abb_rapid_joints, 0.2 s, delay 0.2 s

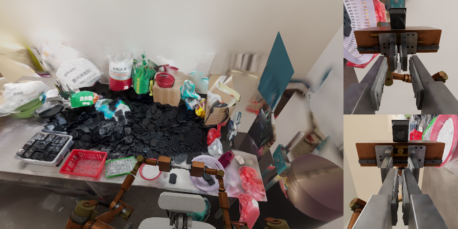R joints 140 -98 -72 -74 81 83 7, 461 -19 212, 7 100 0, 0 1 -100, 2. L joints 33 97 -86 -75 -86 71 -17, 463 5 212, -8 -100 0, 0 0 100, 19. Camera -92 30 1322, 70 5 -71, 8 -100 1
T_ROB_R: MoveAbsJ [140.3,-98.4,-71.8,-73.5,80.5,83.4,6.8], vmax, fine, tool0;
T_ROB_R: g_MoveTo 2.0;
T_ROB_L: MoveAbsJ [33.1,97.2,-86.3,-75.3,-86.5,71.1,-17.5], vmax, fine, tool0;
T_ROB_L: g_MoveTo 19.1;

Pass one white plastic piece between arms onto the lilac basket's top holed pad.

T_ROB_R: MoveAbsJ [141.2,-93.1,-73.2,-77.7,76.8,87.5,13.1], vmax, fine, tool0;
T_ROB_R: g_MoveTo 0.1;
T_ROB_L: MoveAbsJ [33.8,95.2,-87.6,-76.0,-88.2,73.0,-17.4], vmax, fine, tool0;
T_ROB_L: g_MoveTo 33.6;
